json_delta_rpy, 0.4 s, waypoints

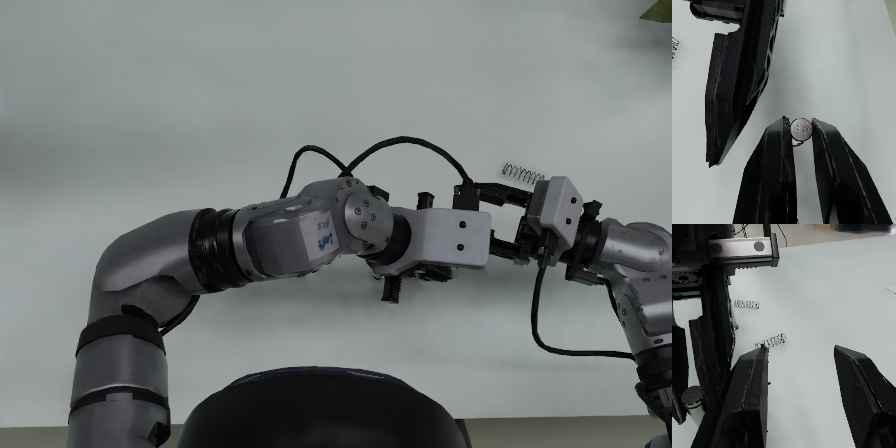R 263 -118 133, 32 93 -16, 95 -33 -2, 36. L 207 -109 116, -11 -67 -74, -99 14 2, 12. Camera 99 7 718, 24 0 -97, 0 -100 0

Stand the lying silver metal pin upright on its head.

{"right": {"position": {"x": 8.6, "y": -14.7, "z": -1.7}, "rotation": {"roll": -4.5, "pitch": 1.0, "yaw": -1.2}, "grip": 0.46}, "left": {"position": {"x": -2.4, "y": -9.8, "z": -21.4}, "rotation": {"roll": 0.7, "pitch": -0.2, "yaw": -0.3}, "grip": 0.00}}
